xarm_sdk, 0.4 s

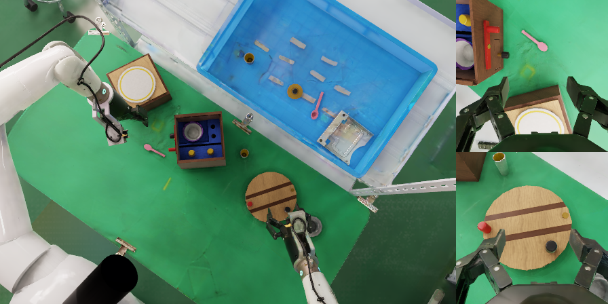R 479 -247 93, 45 56 -70, 72 -68 -9, 85. L 396 274 187, 0 -21 -98, -71 69 -15, 78. Camera 329 -141 1539, 13 10 -99, 60 -80 0
right.set_servo_cartesian([478.6, -247.4, 93.0, -172.9, -45.3, 41.5])
right.set_gripper_position(775)
left.set_servo_cartesian([396.0, 273.8, 187.4, -171.3, -8.8, -135.6])
left.set_gripper_position(707)

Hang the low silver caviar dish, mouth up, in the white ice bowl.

right.set_servo_cartesian([475.3, -296.6, 75.8, -174.3, -45.5, 36.5])
right.set_gripper_position(786)
left.set_servo_cartesian([395.8, 273.5, 187.3, -171.2, -8.9, -135.7])
